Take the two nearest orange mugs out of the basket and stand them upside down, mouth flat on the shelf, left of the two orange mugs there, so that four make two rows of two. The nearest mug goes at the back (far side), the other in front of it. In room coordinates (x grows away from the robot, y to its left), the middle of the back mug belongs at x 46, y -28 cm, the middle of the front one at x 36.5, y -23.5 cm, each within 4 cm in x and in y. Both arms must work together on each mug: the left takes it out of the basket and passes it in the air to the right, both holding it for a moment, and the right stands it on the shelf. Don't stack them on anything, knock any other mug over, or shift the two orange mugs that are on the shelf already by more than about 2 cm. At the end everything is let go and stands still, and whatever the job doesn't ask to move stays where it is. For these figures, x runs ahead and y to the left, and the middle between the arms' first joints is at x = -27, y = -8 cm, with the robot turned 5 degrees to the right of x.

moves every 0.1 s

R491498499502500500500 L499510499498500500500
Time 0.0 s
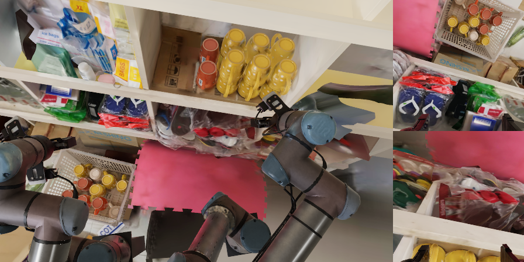C569 R573700337494589544401498490087 L400700315491589544401498484088

R483495498505499501500 L497521499496501500500
R468491497509499501500 L494544498492501499500
R457487495513498501500 L491564497489502499500
R448485494515498502500 L489584495486503499500
R443483493517498502500 L487598494483503498500
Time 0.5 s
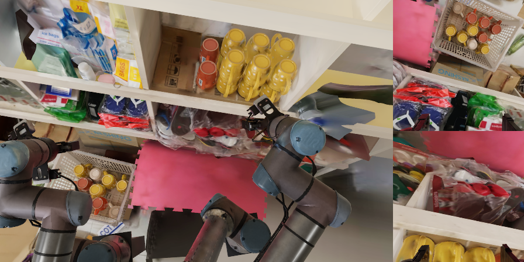C569 R563697336493585553401498489087 L398714315492593537401497486088

R440483493517498502500 L486606493482503498500
R439482493518498502500 L486611493481503498500
R438482493518498502500 L485613492481504498500
R438482492518498502500 L485614492480504498500
R438482492518498502500 L485614492480504498500
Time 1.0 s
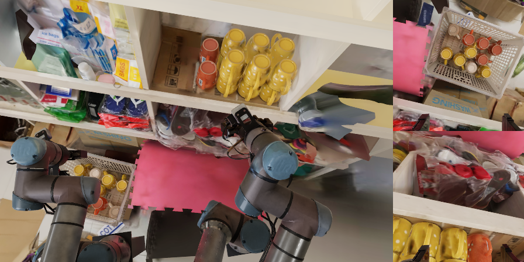C569 R545692335490574567401499486087 L394747313495598518401496490088

R438481492518498502500 L485614491480504498500
R438481492518498502500 L485614491480503498500
R438481491518498503500 L485614491480503498500
R445483492516498503500 L485614491480503498500
R451486493514498503500 L485614491480504498500
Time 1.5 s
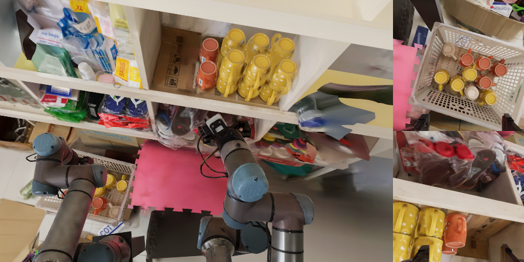C569 R527687333488560579401500484087 L389781311497600497400497495088

R466490495510498502500 L485614491480504498500
R478494497506499501500 L485614491480504498500
R488497498503499501500 L485614491481504498500
R494499499 L485614492481504499500
R497500500 L485614492481504499500
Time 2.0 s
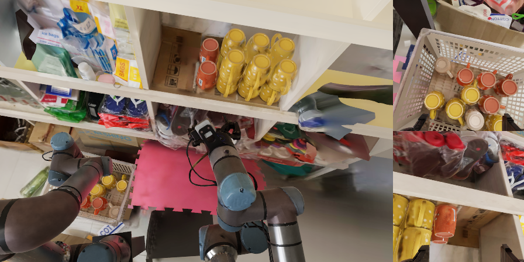C569 R520684332486555582401500483087 L385815309498597477400498499088

L485614491481503499500
L486614488482503499500
L487614484483503498500
L488613478486503499500
L489612473488502499500
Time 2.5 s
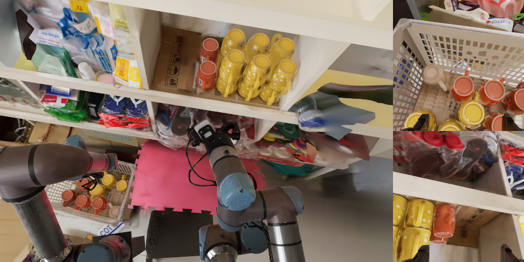C569 R520685332485555583401500483087 L381849305498591459400499503088

L491607467491502499500
L493601464493501499500
L495583466496501500500
L497567470
L498544479
